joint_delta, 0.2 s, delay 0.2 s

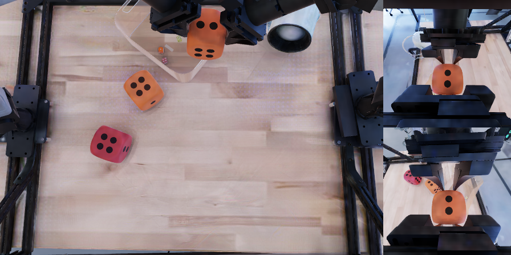R joints -28 91 74 -32 -12 -11, 139 -84 197, 7 68 -73, 99 -13 -2, 24. L joints 28 112 108 -50 19 24, 154 13 210, -7 -64 -77, -99 11 0, 25. Camera -118 1 695, 12 1 -99, -3 -100 -1

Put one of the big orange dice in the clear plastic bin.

R455620658516411405501 L553437433533498503499
